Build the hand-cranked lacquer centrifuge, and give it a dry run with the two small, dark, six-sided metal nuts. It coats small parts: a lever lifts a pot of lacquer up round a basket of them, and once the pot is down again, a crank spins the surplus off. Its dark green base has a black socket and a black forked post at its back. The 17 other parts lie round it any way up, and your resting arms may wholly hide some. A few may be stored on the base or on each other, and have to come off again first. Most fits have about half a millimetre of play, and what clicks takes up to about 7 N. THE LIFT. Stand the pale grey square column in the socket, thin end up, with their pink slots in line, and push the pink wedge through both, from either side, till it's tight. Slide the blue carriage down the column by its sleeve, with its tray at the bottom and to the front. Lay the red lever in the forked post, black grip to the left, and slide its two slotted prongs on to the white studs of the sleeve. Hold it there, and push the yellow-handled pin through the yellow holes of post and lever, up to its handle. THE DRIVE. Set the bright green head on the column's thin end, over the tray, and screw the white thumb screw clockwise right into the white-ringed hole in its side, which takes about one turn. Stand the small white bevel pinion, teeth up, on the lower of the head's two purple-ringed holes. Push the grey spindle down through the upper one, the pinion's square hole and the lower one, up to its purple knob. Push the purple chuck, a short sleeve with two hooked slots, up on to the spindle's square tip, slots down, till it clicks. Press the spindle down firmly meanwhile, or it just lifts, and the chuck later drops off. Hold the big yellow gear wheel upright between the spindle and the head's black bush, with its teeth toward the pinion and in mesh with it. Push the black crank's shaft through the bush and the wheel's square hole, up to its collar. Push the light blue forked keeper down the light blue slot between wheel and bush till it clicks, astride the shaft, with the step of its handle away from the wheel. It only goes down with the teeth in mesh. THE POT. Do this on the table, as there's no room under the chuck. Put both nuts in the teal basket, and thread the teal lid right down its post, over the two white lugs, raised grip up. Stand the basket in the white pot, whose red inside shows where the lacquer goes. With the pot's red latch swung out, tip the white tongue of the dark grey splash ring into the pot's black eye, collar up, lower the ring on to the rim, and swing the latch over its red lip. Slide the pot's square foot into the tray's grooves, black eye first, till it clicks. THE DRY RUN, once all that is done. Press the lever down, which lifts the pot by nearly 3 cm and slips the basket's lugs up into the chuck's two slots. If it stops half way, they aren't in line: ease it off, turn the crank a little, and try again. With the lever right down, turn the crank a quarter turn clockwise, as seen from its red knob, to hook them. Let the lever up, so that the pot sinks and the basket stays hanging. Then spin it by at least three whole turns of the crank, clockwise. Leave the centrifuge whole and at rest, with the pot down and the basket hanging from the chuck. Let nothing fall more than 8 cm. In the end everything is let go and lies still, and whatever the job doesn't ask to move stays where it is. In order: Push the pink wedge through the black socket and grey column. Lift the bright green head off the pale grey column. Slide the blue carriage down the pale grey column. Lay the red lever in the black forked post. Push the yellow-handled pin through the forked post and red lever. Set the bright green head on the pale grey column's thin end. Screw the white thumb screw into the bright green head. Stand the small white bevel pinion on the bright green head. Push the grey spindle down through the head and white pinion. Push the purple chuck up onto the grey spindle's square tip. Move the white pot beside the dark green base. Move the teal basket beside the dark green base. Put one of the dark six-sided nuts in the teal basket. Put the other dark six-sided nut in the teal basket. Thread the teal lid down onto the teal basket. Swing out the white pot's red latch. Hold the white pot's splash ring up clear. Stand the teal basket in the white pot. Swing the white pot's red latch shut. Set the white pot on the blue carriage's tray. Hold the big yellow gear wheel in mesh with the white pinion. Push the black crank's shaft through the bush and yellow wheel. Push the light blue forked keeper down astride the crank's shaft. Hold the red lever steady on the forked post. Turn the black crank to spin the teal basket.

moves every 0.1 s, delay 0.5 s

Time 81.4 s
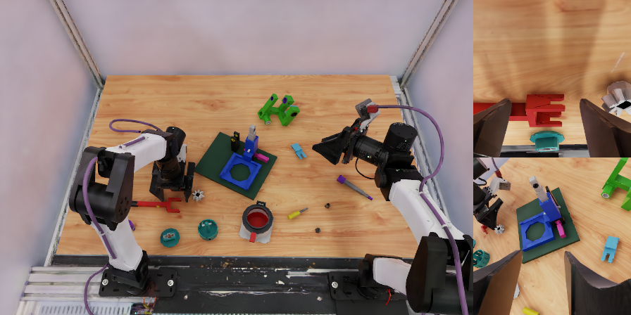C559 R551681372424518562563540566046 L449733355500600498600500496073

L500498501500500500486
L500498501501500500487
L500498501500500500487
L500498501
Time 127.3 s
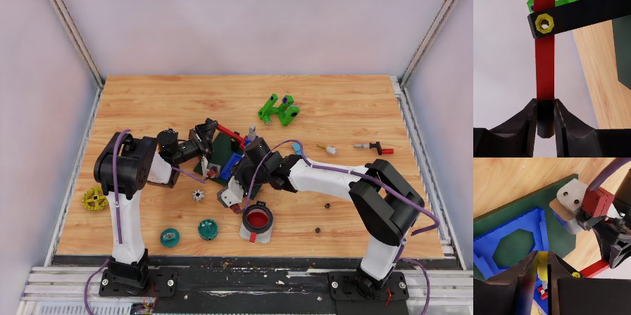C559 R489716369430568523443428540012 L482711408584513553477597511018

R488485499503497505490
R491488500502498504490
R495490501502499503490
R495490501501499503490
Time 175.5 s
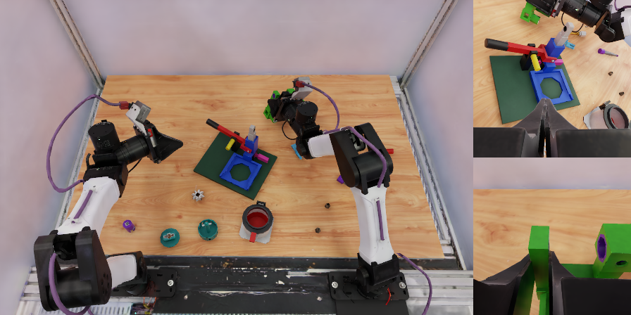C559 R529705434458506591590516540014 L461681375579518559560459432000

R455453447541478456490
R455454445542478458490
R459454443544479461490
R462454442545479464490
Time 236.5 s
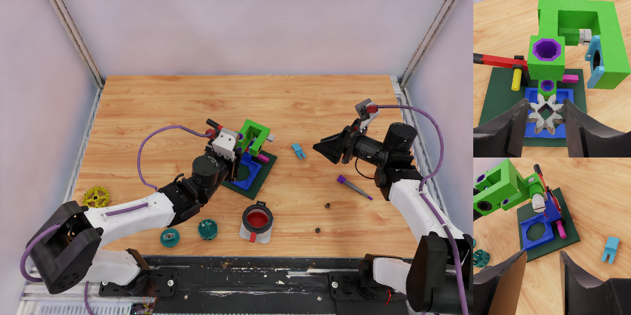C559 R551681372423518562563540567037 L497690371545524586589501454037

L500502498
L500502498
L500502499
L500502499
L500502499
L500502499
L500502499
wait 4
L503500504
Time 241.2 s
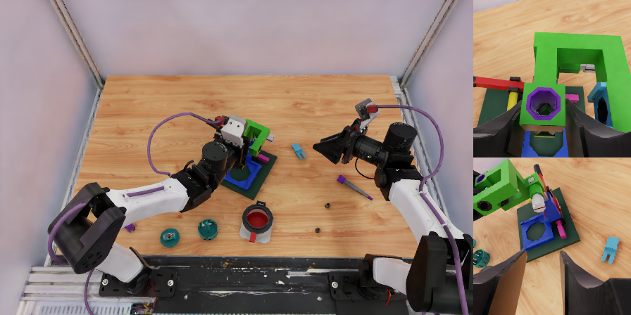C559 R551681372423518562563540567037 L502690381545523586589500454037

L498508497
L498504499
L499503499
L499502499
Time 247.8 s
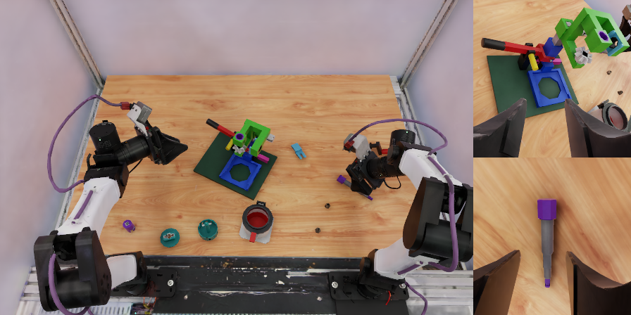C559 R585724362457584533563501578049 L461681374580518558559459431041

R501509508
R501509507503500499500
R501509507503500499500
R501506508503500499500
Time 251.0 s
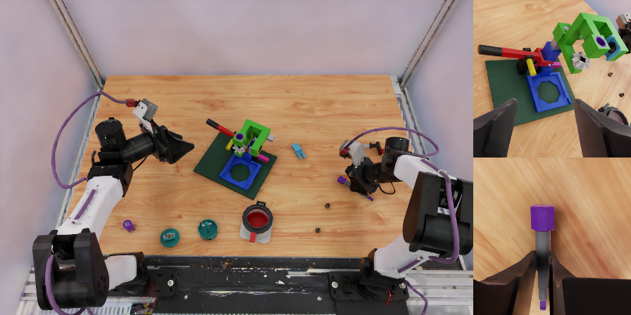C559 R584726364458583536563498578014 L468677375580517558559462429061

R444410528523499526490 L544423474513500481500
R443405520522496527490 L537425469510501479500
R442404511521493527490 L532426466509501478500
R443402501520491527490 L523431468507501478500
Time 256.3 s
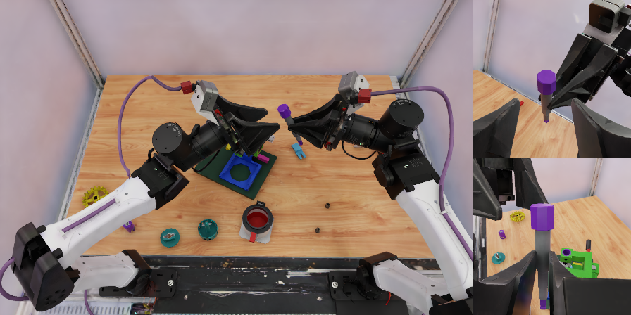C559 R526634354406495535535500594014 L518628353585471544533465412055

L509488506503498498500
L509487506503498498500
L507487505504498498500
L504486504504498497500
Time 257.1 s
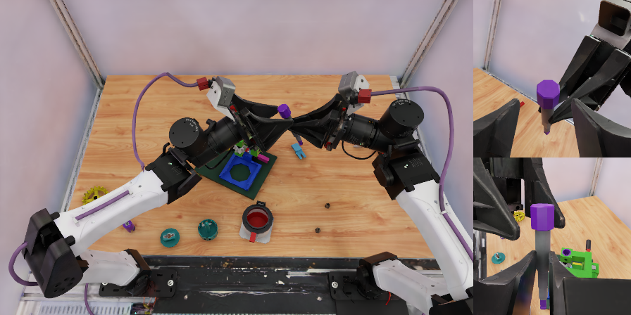C559 R526634354406495535535500594014 L523628356585472546535465413055

L501486502504499497500
L500490501503499498500
L500495500
hold
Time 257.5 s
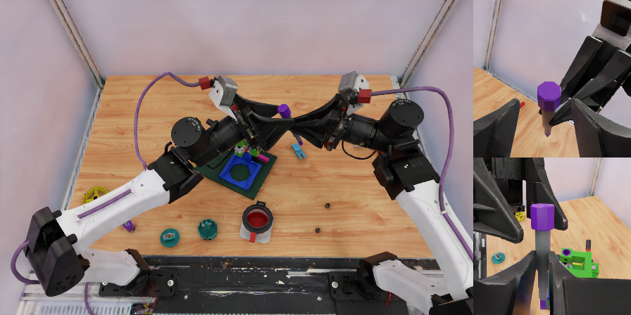C559 R526634354406495535535500594014 L523628356584472546536465413055

hold
L500501500500500500460
L500501500500500500460
L500501500500500500465
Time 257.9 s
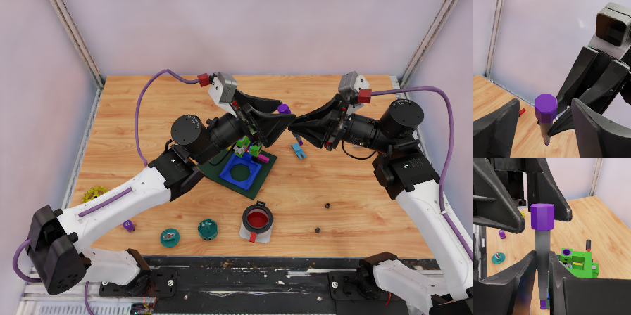C559 R526634354406495535535500594014 L523625356583469546536467413055

L500501500500501500488
L500501499500501500488
L500502499500501500488
hold
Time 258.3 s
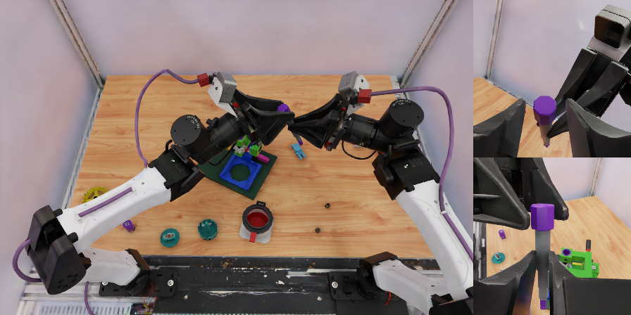C559 R525634354406495535535500594014 L523624356583468546536467413021

hold
hold
hold
hold
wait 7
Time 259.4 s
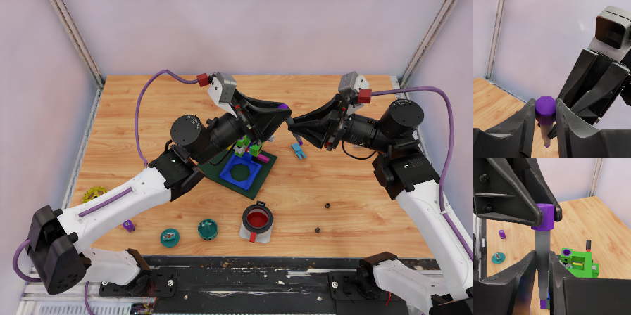C559 R525634354406495535535500594014 L523624356583468546536467413021

R500500500500500500514
R500500500500500500514
R500500500500500500512
hold
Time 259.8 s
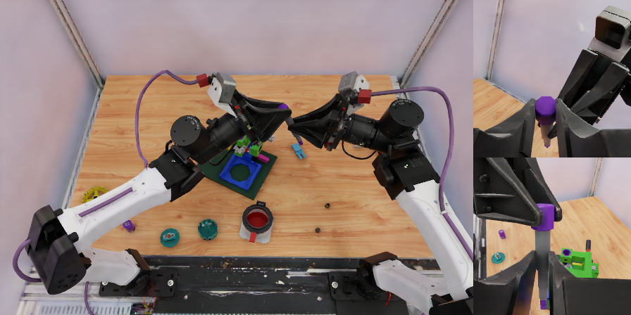C559 R525634354406495535535500594014 L523624356583468546536467413021

hold
L500499502
L500499502
hold
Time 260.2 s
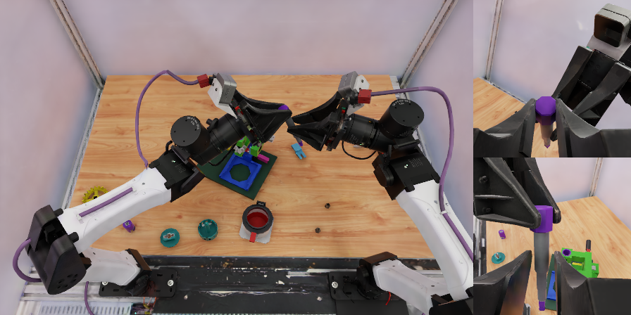C559 R525634354406495535535500594027 L524625356583468545535468412021

L499499502
L499499502
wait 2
R508498495500499499500 L496502510499493503490
R515495490499497499500 L492505519499486505490
R526491485499497499500 L485508529499477509490
R534485479500496500500 L479509536500471512490
R535505498495502500500 L470513540501465518490
R533528519489508501500 L462517542501461522490
R525557536482511502500 L456520538501460526490
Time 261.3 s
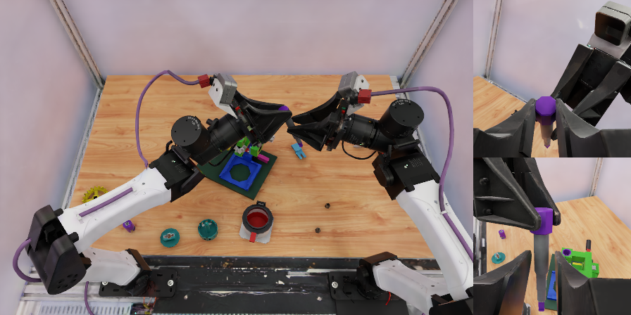C559 R528635354407496536536501593027 L523627358582471550541467415021

R521576543477513502500 L452521533501461528490
R519582542476513502500 L454522525501466527490
R520576538479515502500 L457521519501471525490
R520567529484515501500 L468523512501480519490
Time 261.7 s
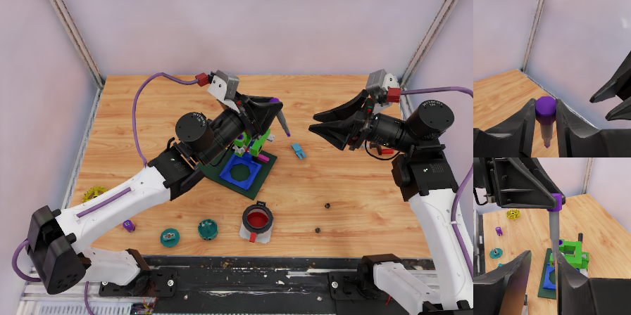C559 R540634355409496542542502591027 L516631369566483573568474432021

R518557522488513500500 L479525506501488512490
R515548517490511500500 L487524503501493508490
R514543513491510500500 L491522501501496505490
R511534508493508500500 L494506500503498501490
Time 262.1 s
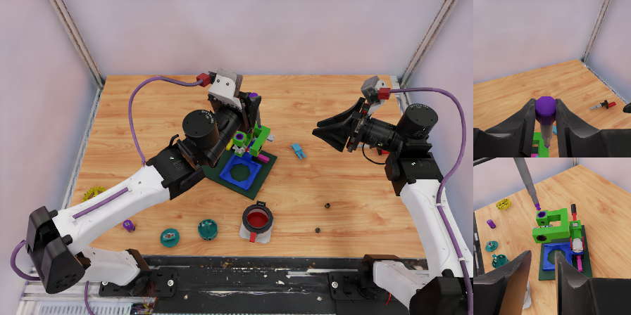C559 R545658366414507551551526582027 L506637376546495589588491454021

R509526506495506500500 L496496500504498499490
R506515504498504500500 L496492500504499498490
R505510503 L496492500503499499490
R503507501 L497494499503499499490
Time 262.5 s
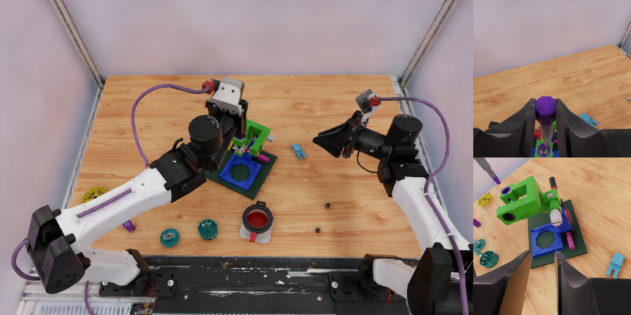C559 R549675372421516559560538570027 L501647378537502593593502463021

R503506500 L497494499
R503506500 L497494499
R502506499 L497496499
R502505500 L498496499
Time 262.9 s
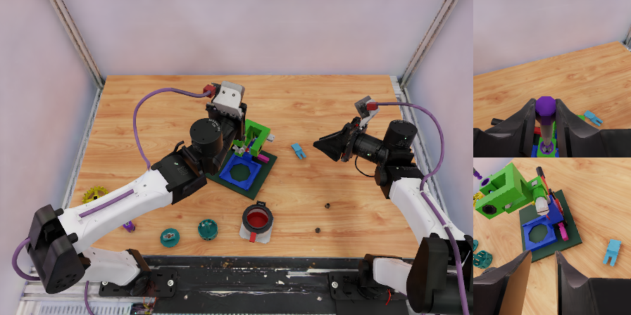C559 R550679373423518562563540567027 L501647378537501593593501463021

R501503500 L499498499
hold
hold
L501502500
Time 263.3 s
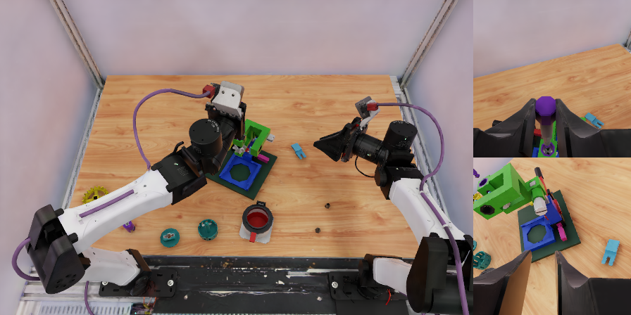C559 R551680373424517562563540566027 L501646378536499593593502464021

hold
hold
hold
hold
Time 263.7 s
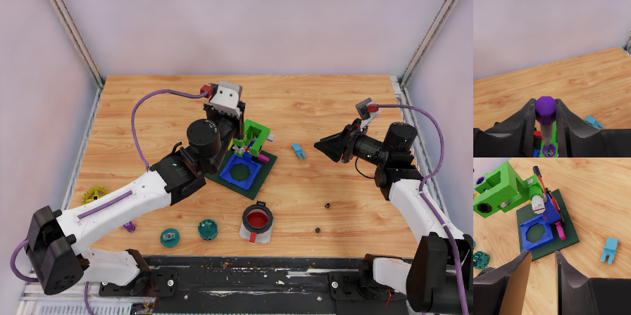C559 R551680373424517563563540566027 L500645378536498593593501464021

hold
L501504499
L502507499
L502508498
L502508499
L501507500
L501505501500500499490
L500502501
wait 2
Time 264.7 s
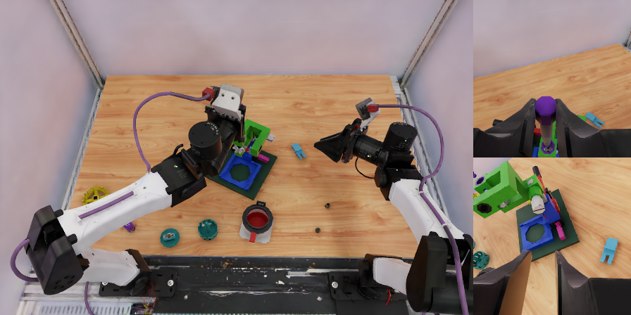C559 R551680373424517563563540566027 L501648377536499593593502464021

hold
L499501502
L498502503501499499490
L498504503
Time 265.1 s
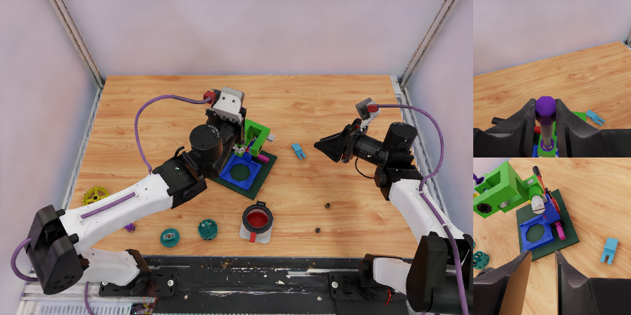C559 R551680373424517563563540566027 L501649377536499593593502464021

L499505502
L500503502
L500502502
L500501502
L500502502
L500502502
L500503502
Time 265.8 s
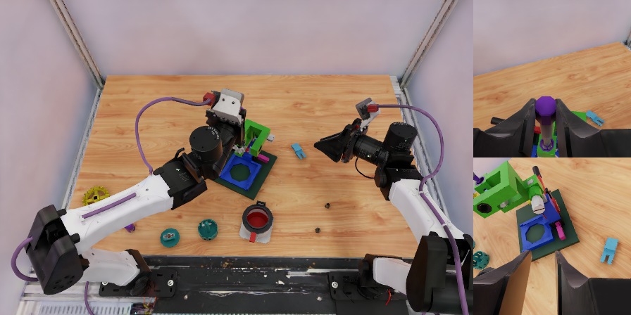C559 R551680373424517563563540566027 L501650377536499593593502464021

L500503502
L500503502
L500503502
L499503501
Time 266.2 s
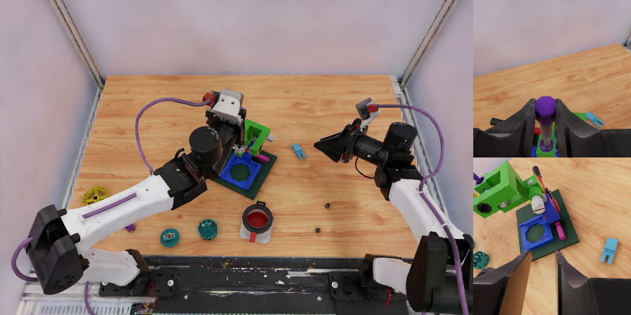C559 R551680373424517563563540566027 L501649377536498593593501464021

L499502501
hold
hold
hold
hold
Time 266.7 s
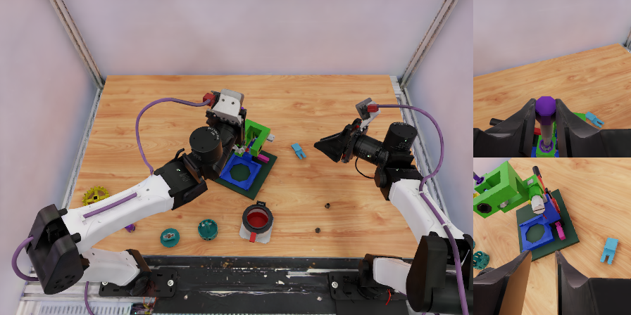C559 R551680373424517563563540566027 L501650377536498593593502464021

hold
L500505500
L501510500
L501515500
L501517500
L501516500
L501514500
L501511501
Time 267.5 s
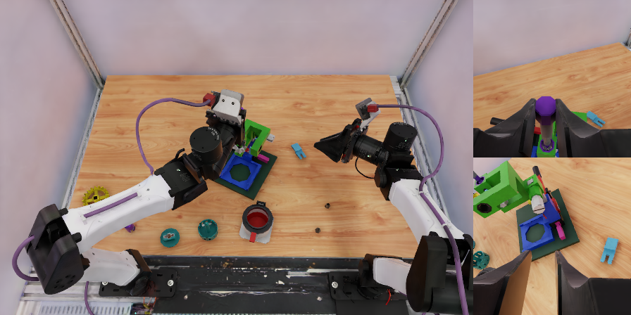C559 R551680373424517563563540566027 L501651377536498593593502464021

L501511501
L500511500
L500506500
L500504500500501499490
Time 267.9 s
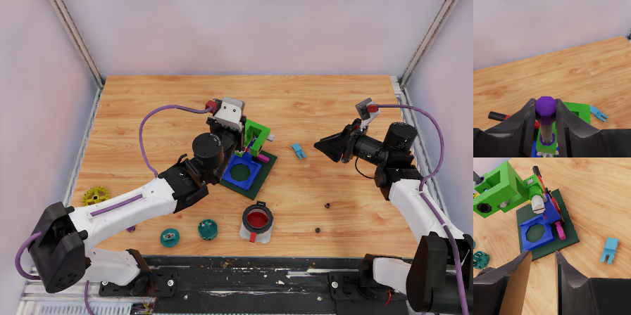C559 R551680373424517563563540566027 L501658377536500593593503464021

L500506500
L500509500
L501509500
L502508500
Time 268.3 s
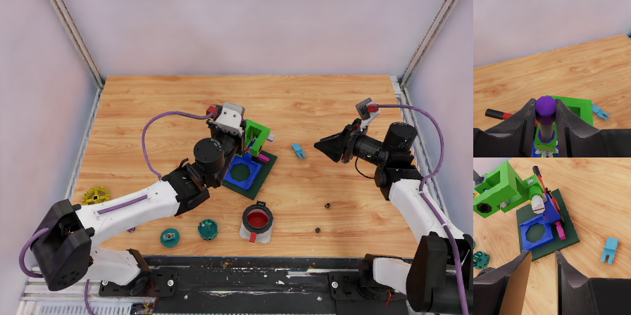C559 R551680373424517562563540566027 L501661378536499593593502464021

L502506500
L501503499
L501502499
L501502499
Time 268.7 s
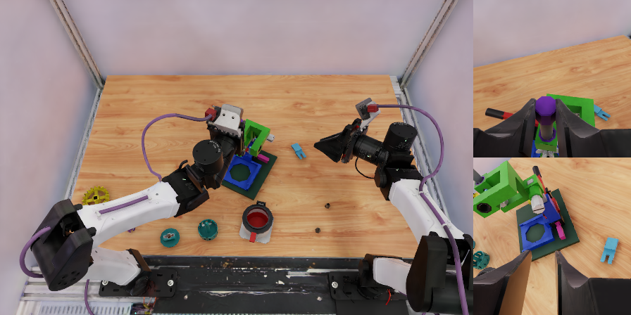C559 R551680373424517562563540566027 L500663378536499593593502465021

L501502499
L501501499
L501502499
hold
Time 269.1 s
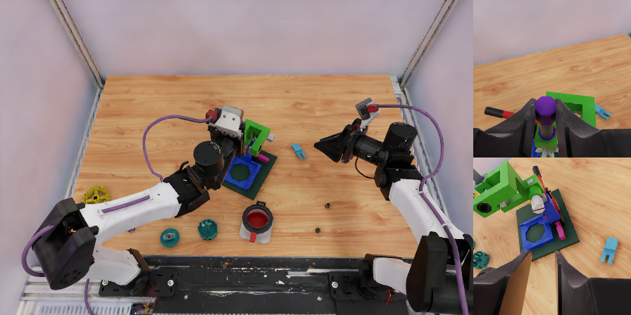C559 R551680373424517562563540566027 L500663378536499593593502465021

hold
hold
hold
hold
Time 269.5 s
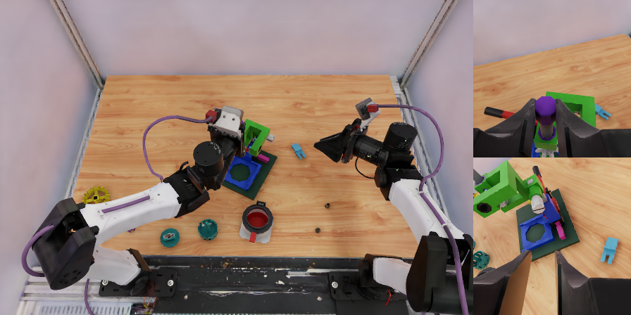C559 R551680373424517562563540566027 L500663378536499593593502464021

L500505500
L500511500499500502490
L500516500498500503490
L500519500497500504490
L500523500497500504490
L499525500497500504490
L499527500498500504490
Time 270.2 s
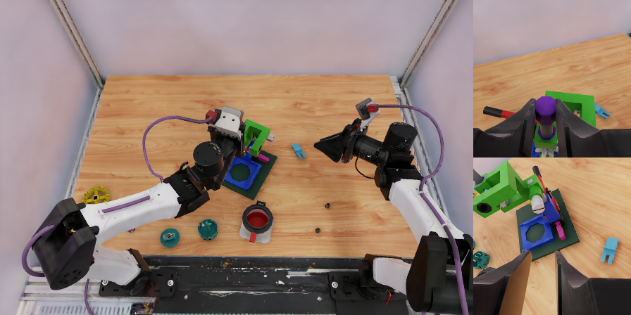C559 R551680373424517562563540566027 L500664378536499593593501464021

L499528500498500504490
L499528500498500503490
L499526500498500503490
L497531499496499506490
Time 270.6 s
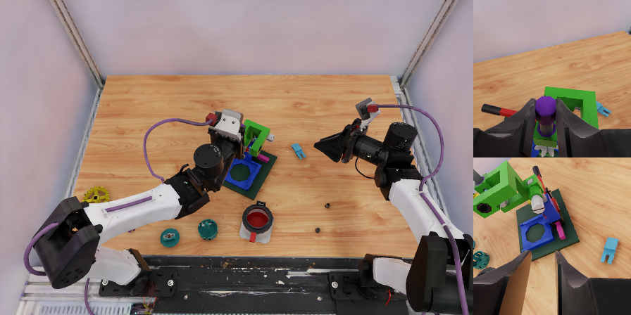C559 R551680373424517562563540566027 L500667378537499593593502463021

L496534498494499509490
L496534498493499510490
L498517500497499505490
L501499501501499500490
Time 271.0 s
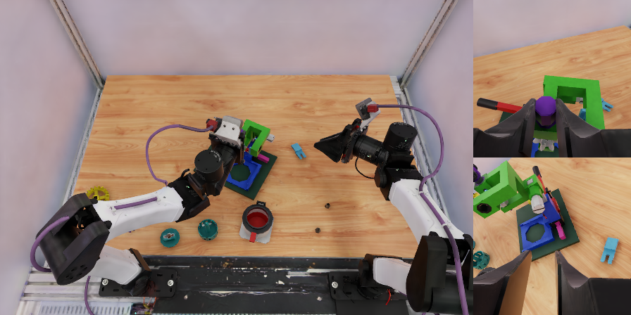C559 R551680373424517562563540566027 L500674378537500593593502463021

hold
hold
hold
hold
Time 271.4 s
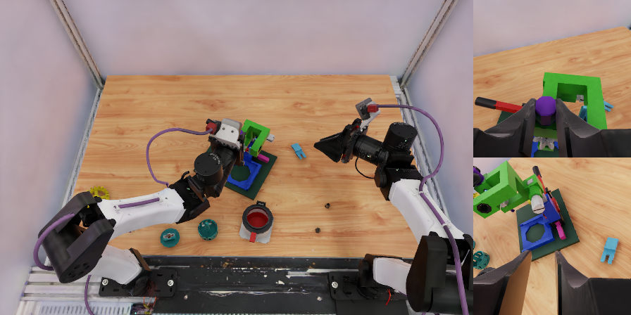C559 R551680373424517562563540566027 L500674378537499593593501463021

L500500501500499500516
L501500501500500500516
L501500500500500501514
L500498500
L500497500
L499497500
